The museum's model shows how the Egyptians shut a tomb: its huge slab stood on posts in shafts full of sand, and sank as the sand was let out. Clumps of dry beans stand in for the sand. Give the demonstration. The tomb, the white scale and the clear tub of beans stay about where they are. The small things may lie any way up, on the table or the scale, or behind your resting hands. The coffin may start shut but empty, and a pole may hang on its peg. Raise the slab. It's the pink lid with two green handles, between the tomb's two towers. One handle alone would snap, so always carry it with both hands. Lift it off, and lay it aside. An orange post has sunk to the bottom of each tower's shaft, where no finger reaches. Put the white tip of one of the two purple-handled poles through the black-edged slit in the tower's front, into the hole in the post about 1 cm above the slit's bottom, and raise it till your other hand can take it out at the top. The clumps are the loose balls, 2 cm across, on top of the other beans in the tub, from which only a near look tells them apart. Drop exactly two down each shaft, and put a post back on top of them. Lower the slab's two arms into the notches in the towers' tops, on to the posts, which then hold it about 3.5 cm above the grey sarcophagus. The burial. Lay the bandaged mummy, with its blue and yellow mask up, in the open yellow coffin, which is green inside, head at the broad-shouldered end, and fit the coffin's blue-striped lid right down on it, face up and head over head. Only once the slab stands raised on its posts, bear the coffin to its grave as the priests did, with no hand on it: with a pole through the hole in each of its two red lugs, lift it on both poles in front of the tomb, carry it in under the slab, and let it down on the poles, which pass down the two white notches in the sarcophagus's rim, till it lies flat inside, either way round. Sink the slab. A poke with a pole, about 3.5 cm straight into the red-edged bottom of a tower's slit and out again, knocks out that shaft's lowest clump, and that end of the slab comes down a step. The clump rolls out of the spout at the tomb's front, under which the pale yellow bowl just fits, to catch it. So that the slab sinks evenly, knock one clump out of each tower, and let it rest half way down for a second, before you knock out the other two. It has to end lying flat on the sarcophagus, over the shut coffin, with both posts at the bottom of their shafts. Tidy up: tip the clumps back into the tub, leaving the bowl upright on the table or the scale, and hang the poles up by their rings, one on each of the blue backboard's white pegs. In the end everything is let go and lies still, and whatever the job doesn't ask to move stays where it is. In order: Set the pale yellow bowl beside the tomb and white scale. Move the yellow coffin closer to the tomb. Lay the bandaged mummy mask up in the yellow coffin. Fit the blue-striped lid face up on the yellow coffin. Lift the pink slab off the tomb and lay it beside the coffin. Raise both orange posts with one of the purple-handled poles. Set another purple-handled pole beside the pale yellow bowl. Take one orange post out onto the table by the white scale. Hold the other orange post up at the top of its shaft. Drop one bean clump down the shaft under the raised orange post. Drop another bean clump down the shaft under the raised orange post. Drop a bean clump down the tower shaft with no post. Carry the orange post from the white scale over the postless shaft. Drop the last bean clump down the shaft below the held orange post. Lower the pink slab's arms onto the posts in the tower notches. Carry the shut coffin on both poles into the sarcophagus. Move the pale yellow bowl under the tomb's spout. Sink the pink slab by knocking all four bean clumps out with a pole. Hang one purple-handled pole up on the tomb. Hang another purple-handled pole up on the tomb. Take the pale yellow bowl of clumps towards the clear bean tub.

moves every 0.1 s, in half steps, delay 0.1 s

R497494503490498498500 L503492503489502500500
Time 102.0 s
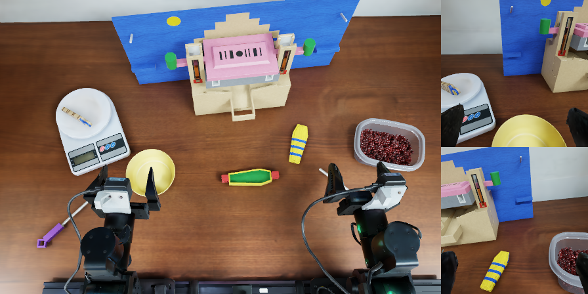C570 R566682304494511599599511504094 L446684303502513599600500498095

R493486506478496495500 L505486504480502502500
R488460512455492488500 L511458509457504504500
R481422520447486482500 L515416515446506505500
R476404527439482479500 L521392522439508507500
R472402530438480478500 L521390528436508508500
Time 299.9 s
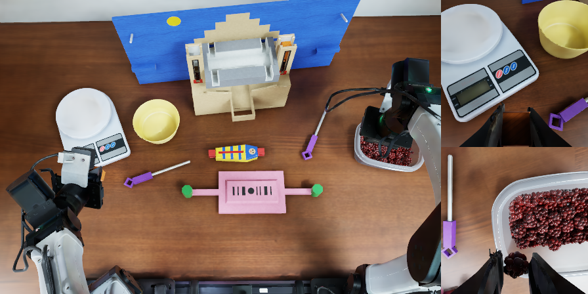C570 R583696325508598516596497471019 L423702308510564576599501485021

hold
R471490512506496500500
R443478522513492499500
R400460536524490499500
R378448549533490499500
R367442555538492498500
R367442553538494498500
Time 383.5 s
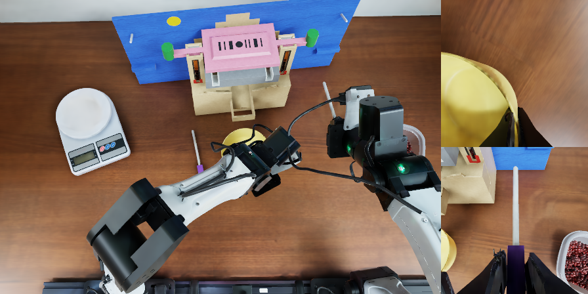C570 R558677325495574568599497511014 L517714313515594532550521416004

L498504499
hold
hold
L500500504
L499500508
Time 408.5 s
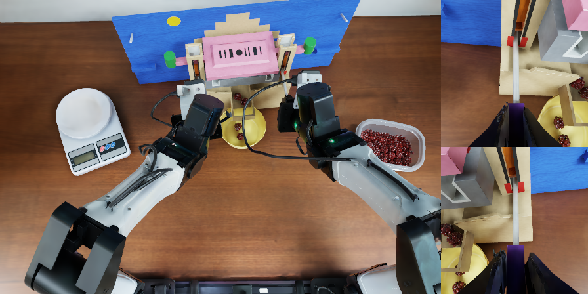C570 R536693347486565575599510509014 L483695342500566576599488511014

L497504503
L497504501
L496504500
L497504497
L497504497
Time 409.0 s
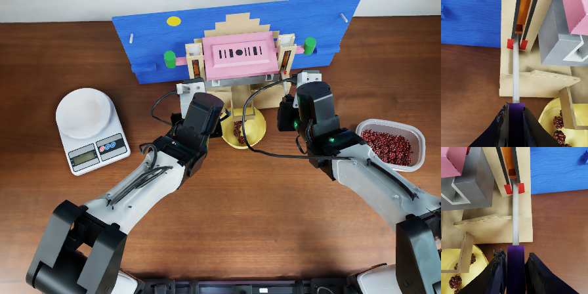C570 R536693347486565575599510509014 L483695342500565576599488511014

L497502497
L497502497
L497502497
L497502497
L497502497
L497502497
L499502497
L497502497
L499502497
L499502497
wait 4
R501502492 L499502493
R501502487 L501500487
R502500475 L502498475
R504498460 L505498463
R505496448 L505496452
R504494443 L504494450
R507490438 L505492446
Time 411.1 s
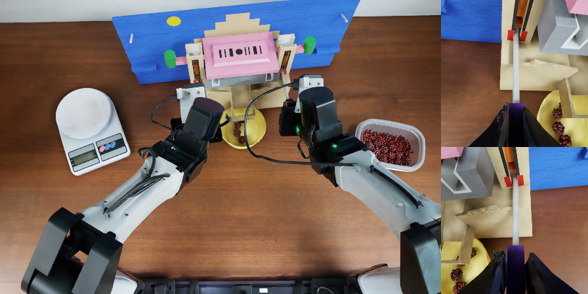C570 R537693343485565575599511510014 L483695337500566575599488511014

R506486433 L507488442
R507474421 L508478430
R508466414 L511466422505496498490
R511468418504512500490 L514456421508502497490
R514478426504522500490 L512456425509504495490
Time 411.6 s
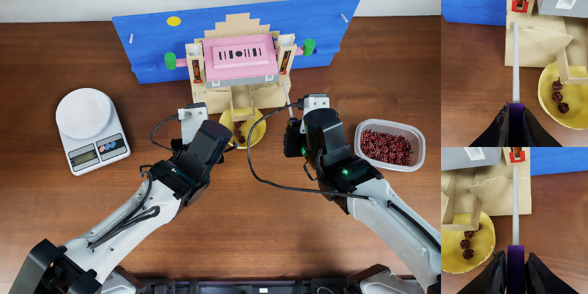C570 R538690330485565574599510511014 L484692325498568573599491511014

R529524458498554495490 L486488451509536499490
R541560489495584491490 L467516475510566502490
R553584507494606489490 L459542485506596511490
R560576517501618487490 L478552480504618517490
R554544531517622490490 L500554474505634515490
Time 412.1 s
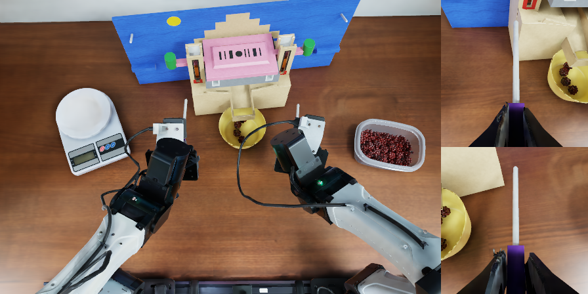C570 R542705322523574563595495470014 L469695320515566574599492487014

R548536535526624489490 L514548471510642508490
R534528532533600494490 L521548472514646504490
R518522529539574499490 L521540472518648499490
R509512519534544501490 L520514493534646492490
R505512515526526500490 L512504514546642489490
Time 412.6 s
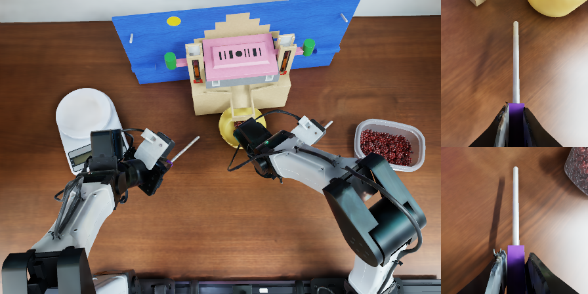C570 R547716326559569542566489425014 L462712313553576538571485431014

R505514509519514497490 L511508520548614488490
R503518508515506495490 L511514526548588488490
R501512507513504495490 L513516525544556488490
R506508500508502492490 L515514521535534489490
R509504495503502493490 L516514518524518489490
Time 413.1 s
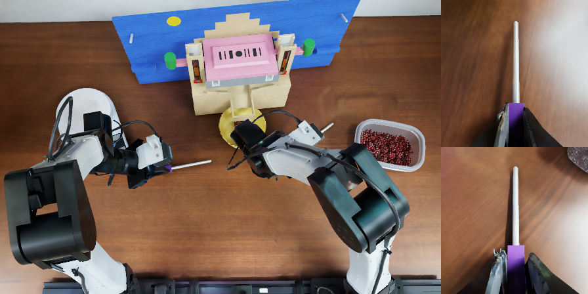C570 R547721328561567543560496420014 L462719314569571510523492403013

R506502492502502494490 L515518517518510488490
R504502491502500494490 L515512511512506488490
R504502491502500494490 L516512502506504490490
R506502492502500494490 L513508499504504491490
R508502490500502494490 L512506496503504493490
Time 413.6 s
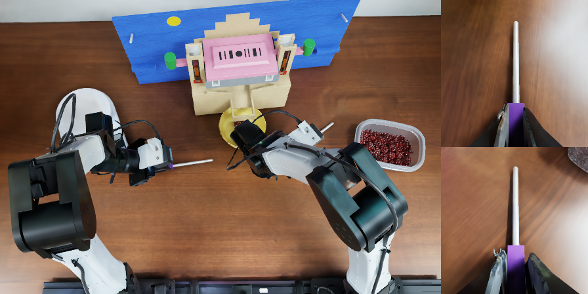C570 R547721328561566543560497420014 L462722317571569513518500402013

R508502490500502494490 L513506495502504494490
R505502493 L512506496502504494490
R502502494 L513506495502504494490
R500500494 L510506496502504494490
R500500496 L511504494500504496490
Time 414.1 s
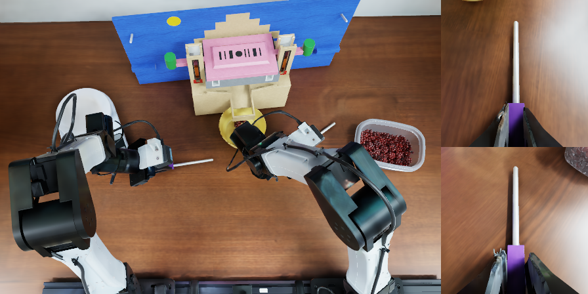C570 R548721328563564544559497419014 L462722317572568513518500402013

L509502495
L506502496
L503502497
L503502497
L503500497
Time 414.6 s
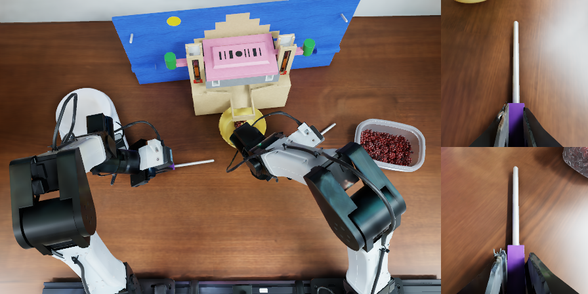C570 R548721328563564543559497419014 L463722317573567513517501401013

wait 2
R499500502500498500524 L503502499500500500524
R499500502500498500524 L503500499500500500524
R500500500500500500517 L502500501500500500517
L498496504
L498496504
